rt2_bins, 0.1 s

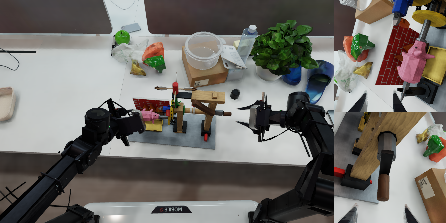R 338 -254 162, 36 83 -43, 86 -11 50, 44. L 338 132 199, 73 -44 -52, -66 -24 -71, 25. Camera -20 -14 863, 48 3 -88, -2 -100 -4

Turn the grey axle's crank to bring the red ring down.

0 128 128 128 128 128 128 130 129 134 132 120 139 131 179
